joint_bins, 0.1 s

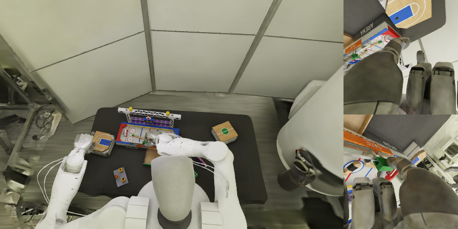R joints 97 0 -30 76 -40 -16 -28, 455 197 119, -11 51 -85, -99 4 15, 10, tips -45 -81 193, -42 -97 193, -28 -73 99, -8 -77 94, 10 -84 84. L joints 130 -116 -41 111 -125 5 -1, 407 493 217, 49 13 -86, 84 21 50, 25, tips -49 76 194, -47 108 191, -28 77 99, -7 79 94, 11 85 83. Camera -85 15 1320, 54 2 -84, 7 -100 2

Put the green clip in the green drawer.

134 125 131 136 130 128 123 0 128 128 128 128 128 128 128 128 128 128 128 128 128 128 128 128 128 128 128 128 128 128 71 128 128 128 128 128 128 128 128 128 128 128 128 128 128 128
